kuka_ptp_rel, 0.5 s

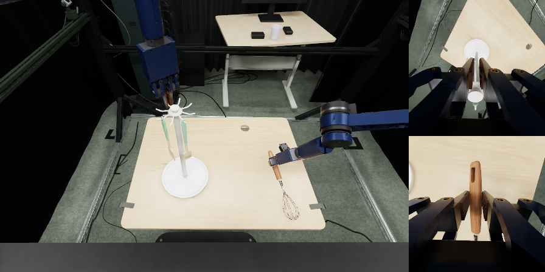R joints -24 37 -106 53 46 69, 440 -277 127, 38 13 -92, 24 -97 -4, 20. L joints -20 69 -56 68 -92 92, 476 114 412, 1 0 -100, 58 -82 1, 8. Torso joints 23. Base. Camera 24 1 803, 63 0 -77, 0 -100 -1

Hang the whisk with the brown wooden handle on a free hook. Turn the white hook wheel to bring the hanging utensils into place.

R: PTP_REL {A1 -1.81, A2 -6.06, A3 -8.35, A4 -9.81, A5 -2.59, A6 2.86}
R: GRIP(0.0)
L: PTP_REL {A1 0.01, A2 1.84, A3 2.54, A4 0.01, A5 -0.24, A6 9.35}
L: GRIP(7.5)
